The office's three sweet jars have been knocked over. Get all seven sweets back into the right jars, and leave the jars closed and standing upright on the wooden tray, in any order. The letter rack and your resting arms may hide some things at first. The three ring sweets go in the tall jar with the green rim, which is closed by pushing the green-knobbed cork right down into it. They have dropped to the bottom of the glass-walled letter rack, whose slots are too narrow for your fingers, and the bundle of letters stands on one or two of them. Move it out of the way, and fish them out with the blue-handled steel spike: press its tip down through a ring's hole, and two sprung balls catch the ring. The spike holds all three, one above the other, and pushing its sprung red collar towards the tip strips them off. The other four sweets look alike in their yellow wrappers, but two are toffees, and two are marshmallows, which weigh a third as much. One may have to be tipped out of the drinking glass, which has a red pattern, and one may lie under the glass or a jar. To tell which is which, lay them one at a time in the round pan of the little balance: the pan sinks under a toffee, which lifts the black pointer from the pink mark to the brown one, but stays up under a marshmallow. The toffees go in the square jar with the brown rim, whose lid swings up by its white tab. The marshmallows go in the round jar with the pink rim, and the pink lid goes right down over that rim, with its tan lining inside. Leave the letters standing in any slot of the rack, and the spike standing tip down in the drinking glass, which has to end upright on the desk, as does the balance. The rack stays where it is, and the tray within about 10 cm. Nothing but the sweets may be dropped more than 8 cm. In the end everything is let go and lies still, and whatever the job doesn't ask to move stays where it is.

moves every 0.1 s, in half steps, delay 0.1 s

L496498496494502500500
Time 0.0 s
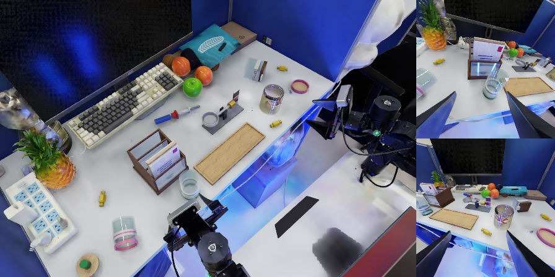C556 R583657386412514545546502589088 L486666313454526585583480552088

L491498492487504502500
L485492487476510506500
L479490481468514509500
L475490474465520509500
L472492472464524508500
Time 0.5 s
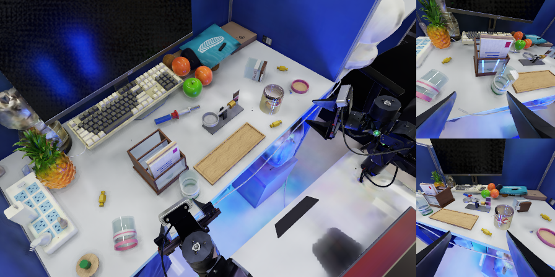C556 R583657386412514545546502589088 L480666309455539580584490553088

L466494466475528504500
L460496461485530502500
L465496464493530502500
L466492466497532503500
L461494462501532501500
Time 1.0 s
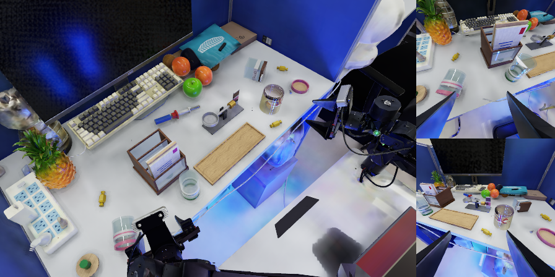C556 R583657386412514545546502589088 L469665298467553578591497541088

L457494458503532500500
L476494476504524501500
L478504480509518505500
L467516473514514505500
L463518469516510506500
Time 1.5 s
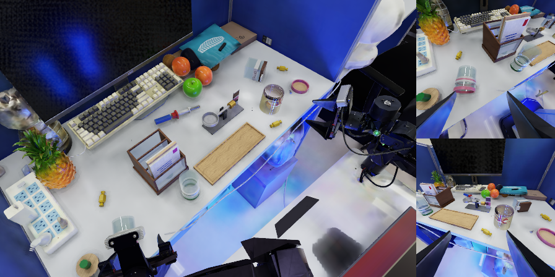C556 R583657386412514545546502589088 L458668289480554582596495526088

L473520479519504509500
L481522488520500510500
L484522494520498510500
L486516495518496510500
L489510498516496509500
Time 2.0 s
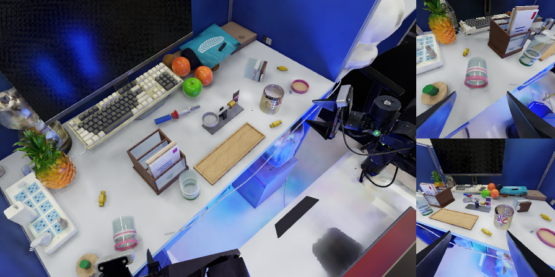C556 R583657386412514545546502589088 L452676283478544587597498525088

L492504500513498506500
L494502500513498504500
L496502502511498502500
L496502502511498502500
L496502502513498504500
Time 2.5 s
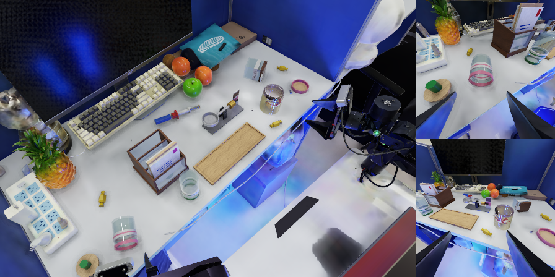C556 R583657386412514545546502589088 L450679282475539588596500527088

L497504500513498504500
L499500501511498502500
L500494503510498501500
L500490506508498500500
L503490505507500498500
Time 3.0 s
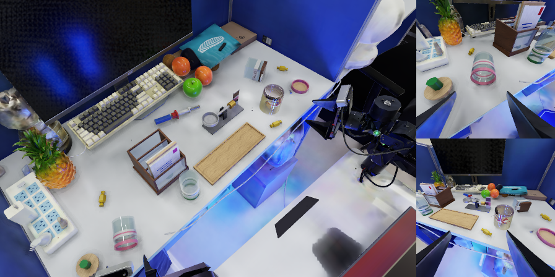C556 R583657386412514545546502589088 L449682281473536589596501529088

L503490505507500498500
L503490505507500498500
L502492504
L501494501
L501498501
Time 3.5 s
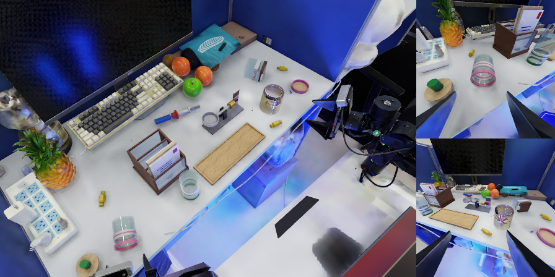C556 R583657386412514545546502589088 L449680281473534590596500529088

hold
hold
hold
L497504516
L492508530500500503500
L484510542
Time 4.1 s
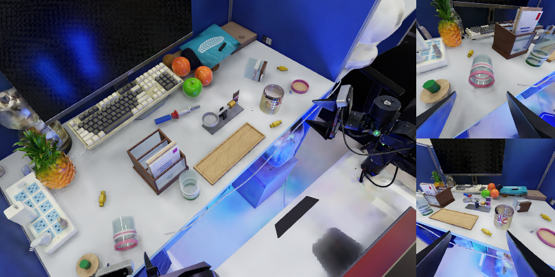C556 R583657386412514545546502589088 L449681283474533590596500528088

L480510541
L481508534
L482508527
L484510521
L484510515496496502500
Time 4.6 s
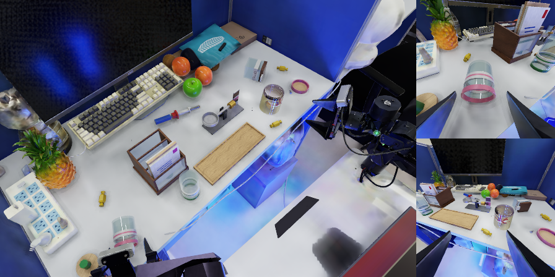C556 R583657386412514545546502589088 L447683292474532591596500527088

L487510512496496502500
L488508508496496502500
L488508508
L489510509
L489510512
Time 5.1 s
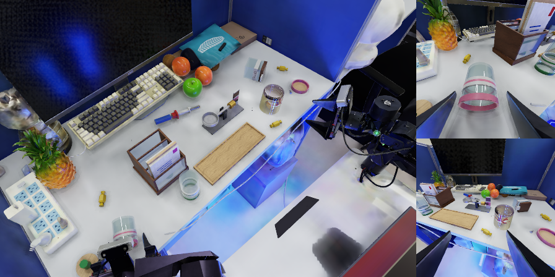C556 R583657386412514545546502589088 L446684296474532591596500528088

L489508509
L490506502
L491504498
L493504496496496502460
L494504497496496502460
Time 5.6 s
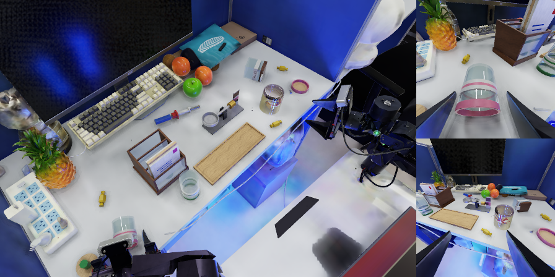C556 R583657386412514545546502589088 L445685297474532591596500528081

L494504497496496502460
L494502497497498500460
L494504497497498500460
L496502499497498500460
L497502497
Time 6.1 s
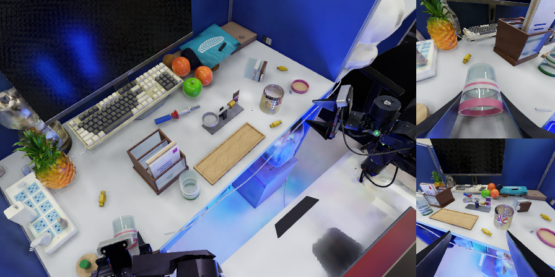C556 R583657386412514545546502589088 L445685297473532591596501529062

L499504499
hold
hold
hold
hold
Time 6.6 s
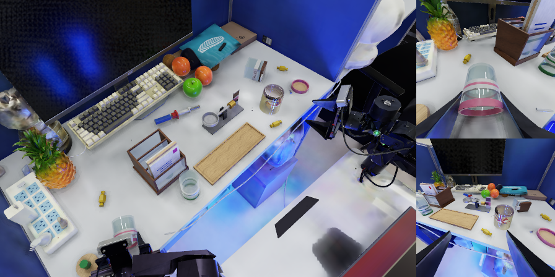C556 R583657386412514545546502589088 L445685297473533590596501529062

hold
R496502507497500495500 L499490499
R494502513495500490500 L499476499
R487496526493500483500 L513452504494504500490
R482494535492500479500 L531428514496510502490
R487492523496500486500 L528442517501512501490
R490492520497500489500 L541454520496514502490
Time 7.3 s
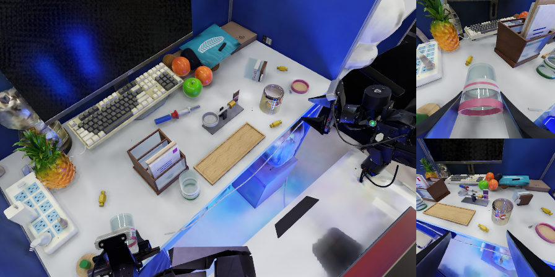C556 R581660391415530544547503588088 L446678297471540587595503530063

R487496526493500483500 L555452525489518503490
R487500526492500482500 L557444529488520505490
R489502525492500482500 L558450528486520504490
R490504526490500481500 L563448529483518504490
R490504526492502482500 L563448529486518504490
